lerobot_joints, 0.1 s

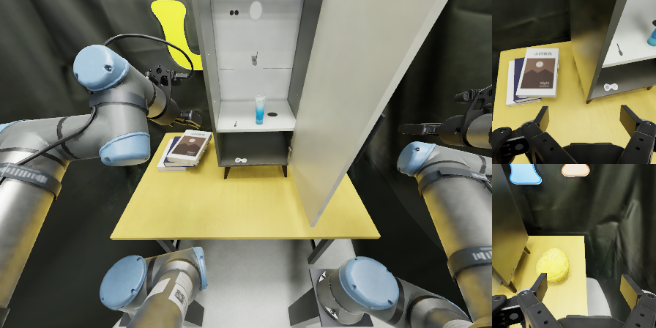R joints -117 -60 -127 -27 113 -15, 375 -541 434, 85 1 -52, 0 -100 -1, 88. L joints -77 -52 -118 -61 74 16, 400 202 433, 64 -13 -75, -18 -98 2, 88. Camera -114 -1 759, 71 0 -71, 0 -100 0
{"right_j1.pos": -116.5, "right_j2.pos": -59.8, "right_j3.pos": -126.8, "right_j4.pos": -27.4, "right_j5.pos": 112.9, "right_j6.pos": -15.1, "right_grip.pos": 100, "left_j1.pos": -77.1, "left_j2.pos": -52.4, "left_j3.pos": -117.8, "left_j4.pos": -61.1, "left_j5.pos": 74.5, "left_j6.pos": 16.5, "left_grip.pos": 100}

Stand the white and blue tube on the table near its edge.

{"right_j1.pos": -116.5, "right_j2.pos": -59.8, "right_j3.pos": -126.8, "right_j4.pos": -27.4, "right_j5.pos": 112.9, "right_j6.pos": -15.1, "right_grip.pos": 100, "left_j1.pos": -89.3, "left_j2.pos": -57.5, "left_j3.pos": -119.5, "left_j4.pos": -47.8, "left_j5.pos": 76.9, "left_j6.pos": 10.3, "left_grip.pos": 100}
